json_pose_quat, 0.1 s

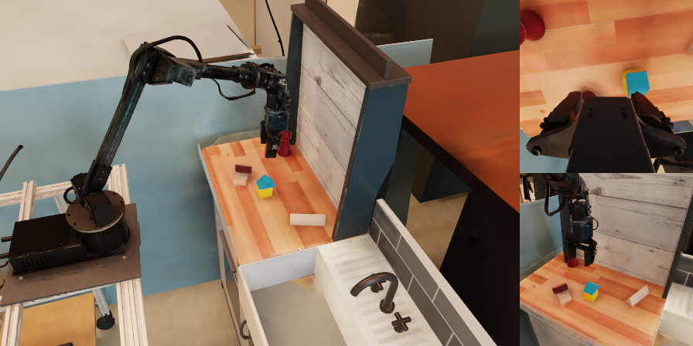R 360 158 101, -9 -4 -100, -9 -99 5, 52. Camera 131 -605 701, 20 73 -65, 96 -26 0
{"arm": {"position": [0.360, 0.158, 0.101], "rotation": [0.022, 0.998, -0.045, -0.043], "gripper": 0.052}}

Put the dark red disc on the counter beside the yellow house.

{"arm": {"position": [0.355, 0.171, 0.093], "rotation": [0.040, 0.996, 0.029, -0.073], "gripper": 0.056}}
